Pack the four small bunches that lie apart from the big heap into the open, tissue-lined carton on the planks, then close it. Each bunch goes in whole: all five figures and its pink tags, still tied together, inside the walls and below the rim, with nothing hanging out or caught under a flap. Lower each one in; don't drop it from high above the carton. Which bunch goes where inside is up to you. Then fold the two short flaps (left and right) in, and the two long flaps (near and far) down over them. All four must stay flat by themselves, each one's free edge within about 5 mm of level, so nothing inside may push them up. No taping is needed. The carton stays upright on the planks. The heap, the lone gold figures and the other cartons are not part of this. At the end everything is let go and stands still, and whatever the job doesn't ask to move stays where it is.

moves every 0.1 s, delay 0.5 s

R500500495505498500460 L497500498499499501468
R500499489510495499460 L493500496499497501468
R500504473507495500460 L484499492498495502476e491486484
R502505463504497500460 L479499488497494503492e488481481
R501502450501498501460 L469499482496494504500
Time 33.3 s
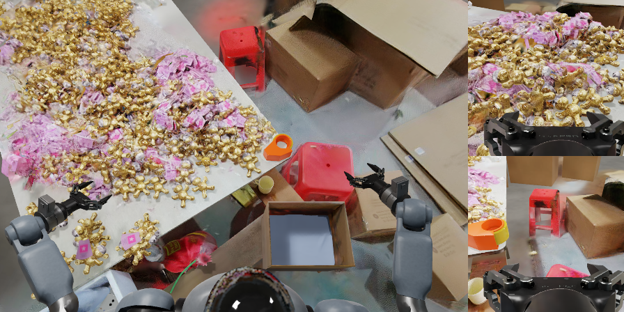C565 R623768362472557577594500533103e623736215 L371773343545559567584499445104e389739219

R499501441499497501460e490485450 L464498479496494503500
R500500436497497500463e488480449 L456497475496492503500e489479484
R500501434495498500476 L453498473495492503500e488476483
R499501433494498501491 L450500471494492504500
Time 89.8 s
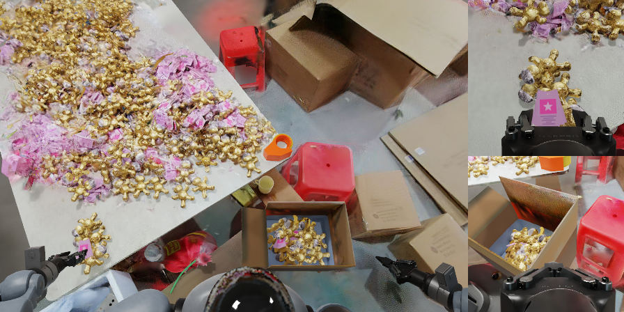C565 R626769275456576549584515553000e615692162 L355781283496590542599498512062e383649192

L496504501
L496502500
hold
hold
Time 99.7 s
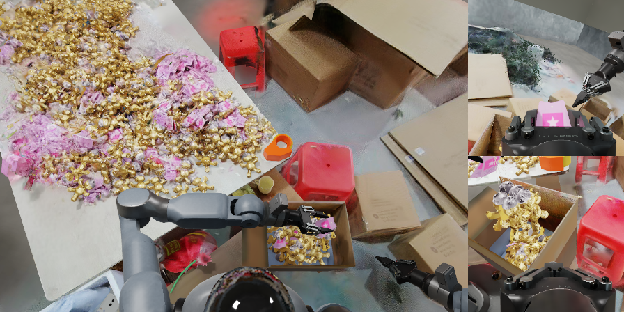C565 R626769275456576549584515553000e615692162 L585748299593537493505471404049e425720305

L489549501502500505490
L474541501503501505490
L458537500503501506490
L451532497502502505490
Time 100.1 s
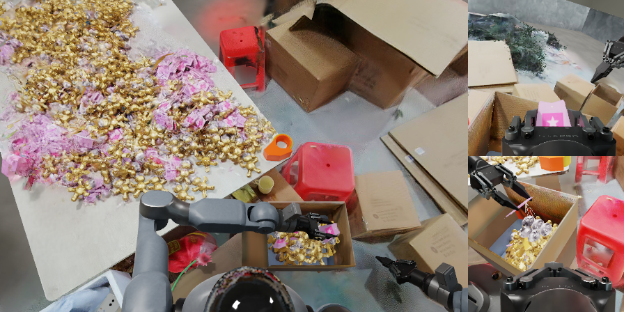C565 R626769275456576549584515553000e615692162 L596772298590544495506475403049e437728304

L450534496502502506490e463503487
L453538496502502506490e468505484
L464541494502501506490
L471546497503501506490
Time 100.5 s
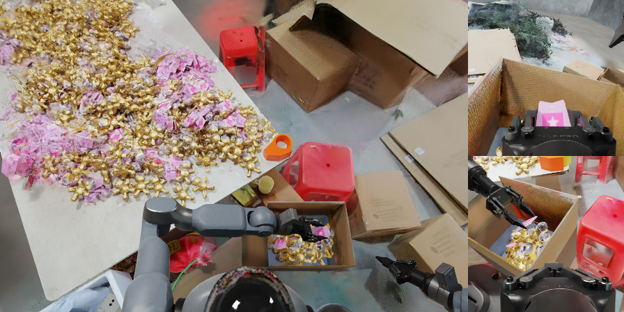C565 R626769275456576549584515553000e615692162 L590791300586551497508480402049e436733300

L482544496502501506490
L488542498502500506490
L497528497503501504490e507512493
L500520496503502504490e507510494
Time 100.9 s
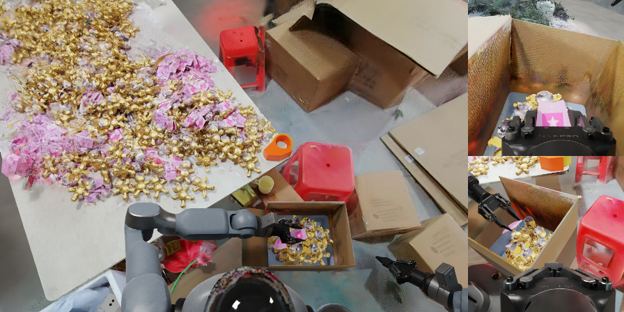C565 R626769275456576549584515553000e615692162 L572804300582557497508484402049e424733296

L500510498
L500504499
L499503498
L499503498
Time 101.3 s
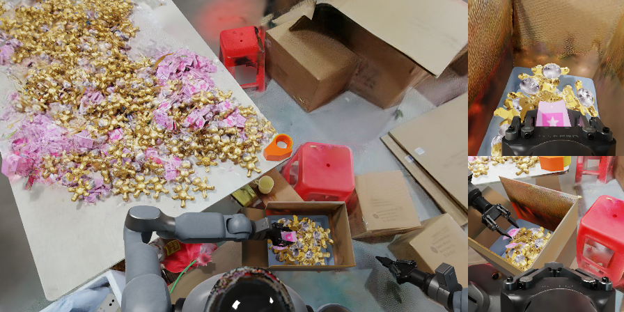C565 R626769275456576549584515553000e615692162 L566819299578563499508489401049e423735294

L499503498
L499503498
L499503498
L499502498
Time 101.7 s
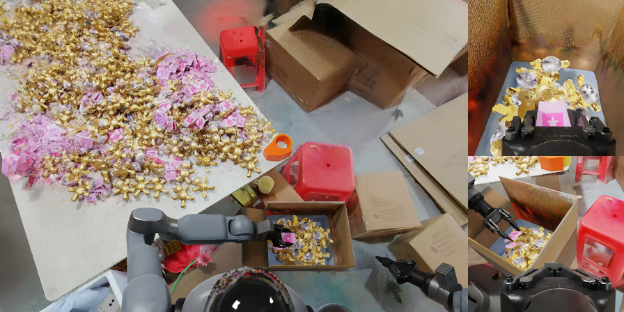C565 R626769275456576549584515553000e615692162 L566822299576564499507490401049e425737293

L499501498
L499501499
hold
L500501499500500500524
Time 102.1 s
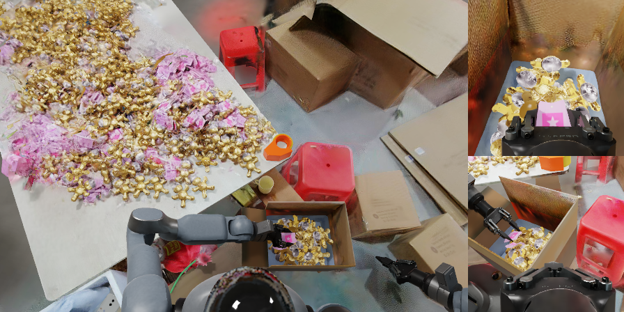C565 R626769275456576549584515553000e615692162 L566822299576565499507490401049e425737293

L500501499500500500524
L499501499500500500521
L500500499500500500507
hold
hold
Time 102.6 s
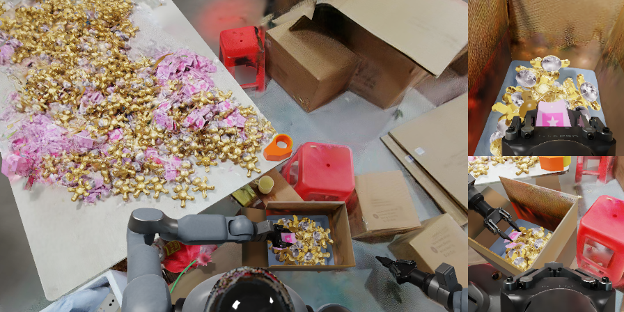C565 R626769275456576549584515553000e615692162 L566823299576565499507490401049e425737293

hold
L496496499500500499500
L492492499
L483481501500501497500
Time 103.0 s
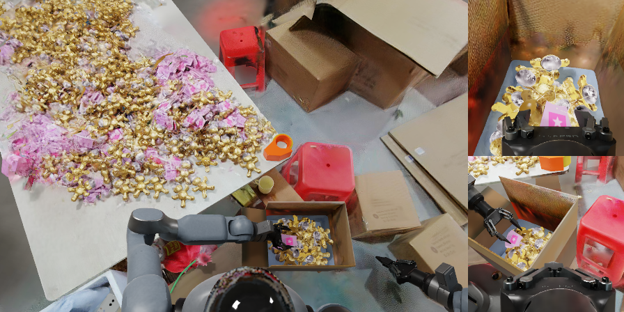C565 R626769275456576549584515553000e615692162 L566823299576565499507490401071e425737293

L478471501500501495500
L469462503501501494500
L467455500501501494500
L461455502501501494500e451477480
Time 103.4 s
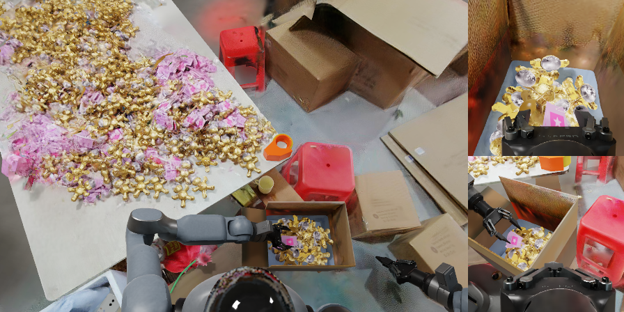C565 R626769275456576549584515553000e615692162 L565822299576565499507490401071e423736293

L460456500500501493500e451477474
L451466500500500494500
L447471499501499496500
L441480501501498498500
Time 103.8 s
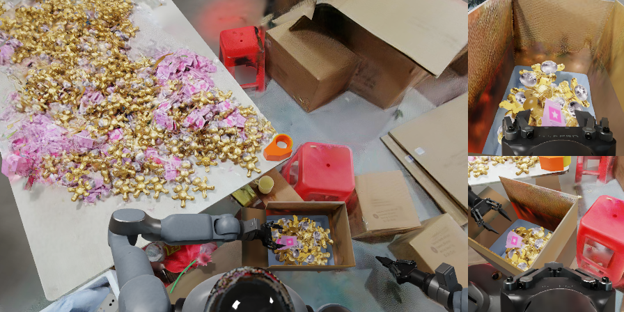C565 R626769275456576549584515553000e615692162 L554811299580560499506490401071e410730290

L440484499501499497500
L443500500501498499500e469477460
L448513501501497501500e478485465
L462523500
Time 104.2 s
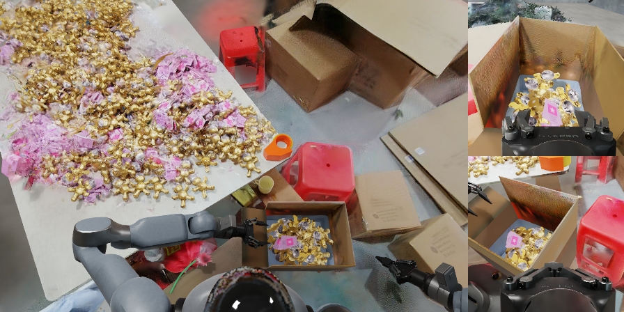C565 R626769275456576549584515553000e615692162 L534797299584554499505491401071e391719279

L471530502501498501500
L485525501
L491519499500499500500
L498508500
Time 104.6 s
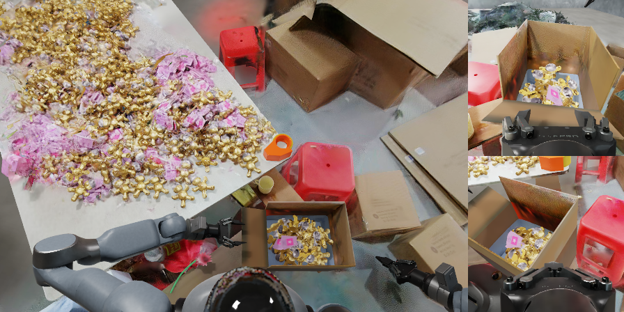C565 R626769275456576549584515553000e615692162 L511793299586552503507493401071e377707265

L498505499
hold
hold
hold
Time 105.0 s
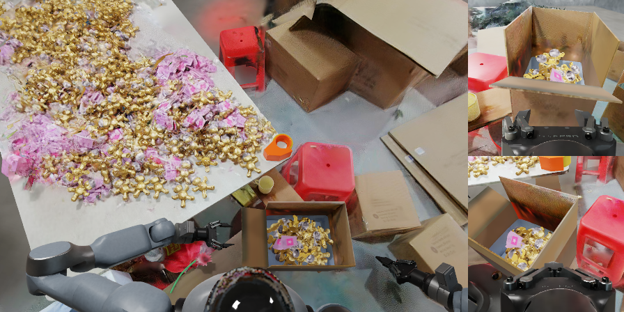C565 R626769275456576549584515553000e615692162 L502802299585552505510494401071e375707260

R500503505501499500500 L506501499500500501460
R499505510502497500500 L512502499500501502460
R498510524503496499500 L527501498500502501460
R498515534503496499500 L538500499500502501460
R496518540503495499500 L542487498500502501469
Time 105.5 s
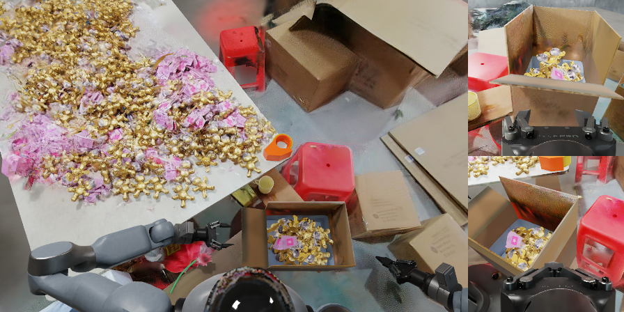C565 R626769275456576549584515553000e616692162 L501804299586552505510494401071e375708261

R497519541502496499500 L541474499501502500483
R493522535501496498500 L545464500502502499500e513514511
R491526528501496498500 L548463498502503499500e517518513
R484529515500495499500 L552473496501503499500
